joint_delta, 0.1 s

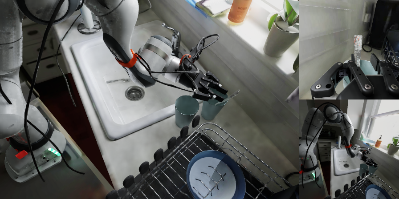R joints -15 25 -3 -123 -114 114 -30, 559 -383 338, 24 -96 -13, -97 -25 7, 41. Camera 64 -514 932, 40 41 -82, 72 -70 0

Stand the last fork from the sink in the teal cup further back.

R500496501496502503493499
